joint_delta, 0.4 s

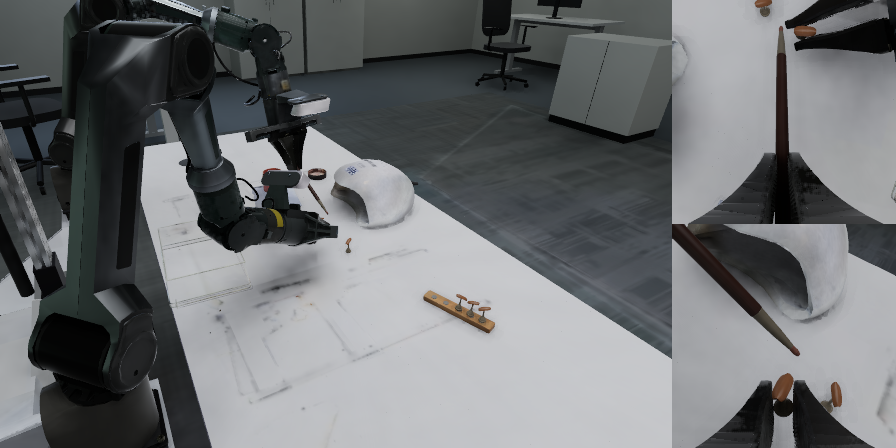R joints 45 116 -36 24 -51 -22, 360 -47 55, 82 36 -45, 48 -85 20, 9. L joints -26 110 -88 -18 61 54, 361 55 146, 7 -29 -96, -97 -25 1, 6. Camera 58 -661 458, 42 76 -50, 88 -48 0

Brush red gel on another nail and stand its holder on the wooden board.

R499498500497501503491 L499492512498492504494
